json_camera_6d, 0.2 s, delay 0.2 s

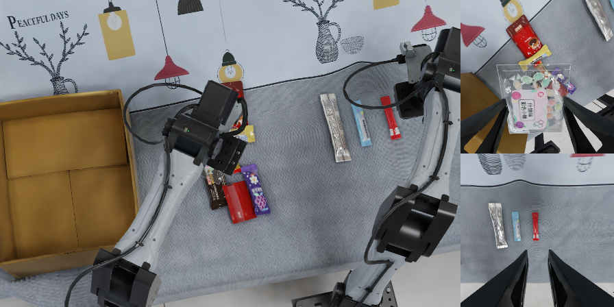R 356 -100 1330, -3 7 100, 98 -19 4, 32. L -34 -14 1294, 10 4 99, 89 44 -11, 81. Camera 1419, 0 -23 -97
{"right": {"position": [0.356, -0.100, 1.330], "rotation": [-0.193, -0.979, 0.064, 0.981, -0.191, 0.040], "gripper": 0.032}, "left": {"position": [-0.034, -0.014, 1.294], "rotation": [0.439, -0.899, -0.009, 0.893, 0.437, -0.106], "gripper": 0.081}}

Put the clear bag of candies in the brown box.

{"right": {"position": [0.356, -0.100, 1.330], "rotation": [-0.193, -0.979, 0.064, 0.981, -0.191, 0.040], "gripper": 0.032}, "left": {"position": [-0.104, -0.024, 1.274], "rotation": [0.309, -0.950, -0.051, 0.948, 0.312, -0.056], "gripper": 0.078}}
